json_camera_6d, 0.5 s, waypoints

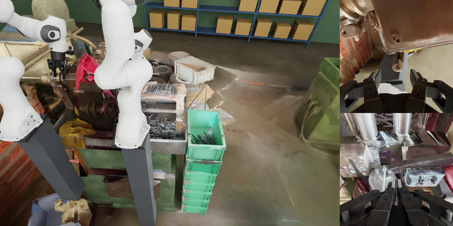R -327 -264 1273, -62 56 55, -7 65 -75, 1. L -675 -225 1178, -23 87 45, 94 32 -14, 50. Camera 1117, 1 -76 -65
{"right": {"position": [-0.327, -0.264, 1.273], "rotation": [0.781, 0.508, 0.363, -0.074, 0.653, -0.754], "gripper": 0.001}, "left": {"position": [-0.675, -0.225, 1.178], "rotation": [0.266, -0.386, 0.883, 0.937, 0.318, -0.144], "gripper": 0.050}}

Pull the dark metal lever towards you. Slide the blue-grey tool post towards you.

{"right": {"position": [-0.335, -0.261, 1.280], "rotation": [0.762, 0.527, 0.377, -0.075, 0.649, -0.757], "gripper": 0.000}, "left": {"position": [-0.669, -0.217, 1.182], "rotation": [0.210, -0.387, 0.898, 0.951, 0.294, -0.096], "gripper": 0.050}}
